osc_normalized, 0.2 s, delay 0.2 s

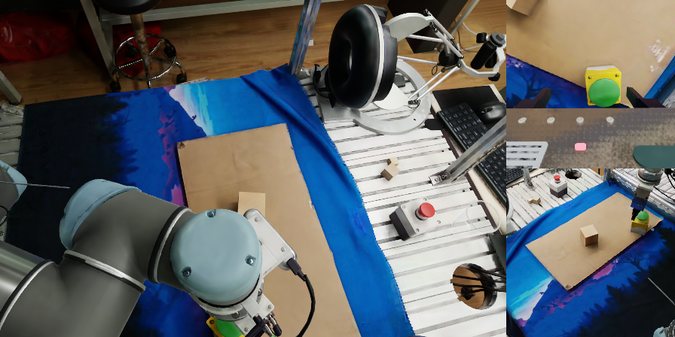R 519 -188 147, 7 2 -100, 46 -89 1, 110. Camera 483 -269 822, 17 42 -89, 97 -23 7

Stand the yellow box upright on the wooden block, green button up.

[0.005, 0.000, 0.005, 0.002, -0.003, -0.006, -1.00]
